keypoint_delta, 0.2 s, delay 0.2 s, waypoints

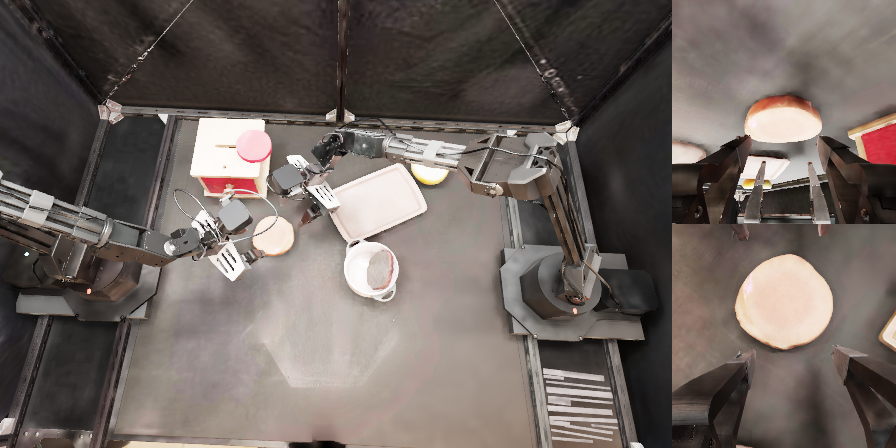R -85 817 350, -51 76 -39, -61 0 80, 59. L -170 812 280, 51 76 39, -61 0 79, 58. Camera 871, 2 93 37, 100 -2 0

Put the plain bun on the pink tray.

R500510498501500500501501500 L500510499501499500501498500
